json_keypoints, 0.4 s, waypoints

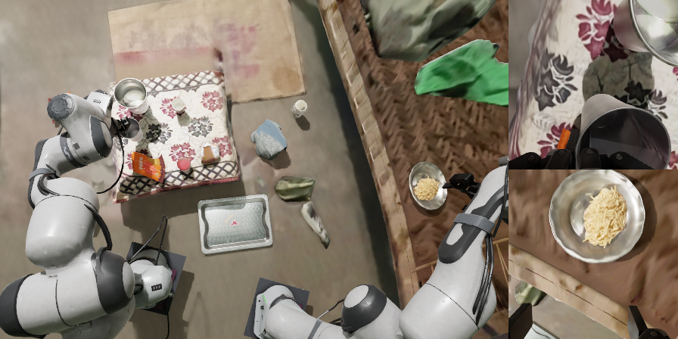R 536 -579 591, 0 0 -100, -52 -85 0, 85. L 458 501 293, 11 -10 -99, 73 -66 15, 6. Camera 289 115 1386, 17 -10 -98, 28 -95 15
{"right": {"points": [536.2, -578.5, 711.4, 563.8, -533.7, 591.3, 508.7, -623.6, 591.4]}, "left": {"points": [445.5, 513.1, 412.0, 467.7, 492.6, 295.2, 448.8, 509.8, 291.4]}}

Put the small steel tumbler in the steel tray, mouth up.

{"right": {"points": [536.3, -578.5, 711.5, 563.9, -533.8, 591.4, 508.6, -624.0, 591.7]}, "left": {"points": [442.2, 514.0, 421.3, 461.5, 496.4, 303.7, 446.3, 509.9, 301.0]}}
